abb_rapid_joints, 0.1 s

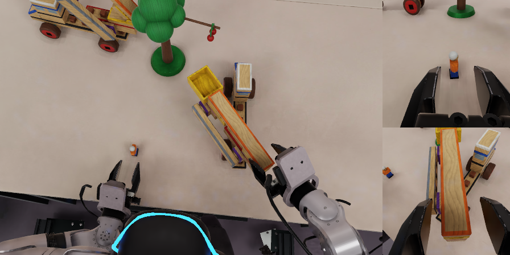R joints 59 -86 -76 -42 98 34 14, 233 -159 191, 68 53 -51, 60 -80 -2, 48. L joints -4 69 -67 -41 -28 -17 63, 211 124 58, 96 -11 -26, -12 -99 -4, 35. Camera 75 -31 917, 27 2 -96, 9 -100 0
T_ROB_R: MoveAbsJ [59.1,-85.9,-76.1,-42.0,98.3,33.6,13.6], vmax, fine, tool0;
T_ROB_R: g_MoveTo 48.3;
T_ROB_L: MoveAbsJ [-4.1,69.1,-66.9,-41.3,-28.1,-17.0,63.4], vmax, fine, tool0;
T_ROB_L: g_MoveTo 35.1;

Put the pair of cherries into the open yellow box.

T_ROB_R: g_MoveTo 49.2;
T_ROB_L: MoveAbsJ [-3.9,67.0,-66.5,-39.6,-28.7,-17.6,64.7], vmax, fine, tool0;
T_ROB_L: g_MoveTo 34.8;
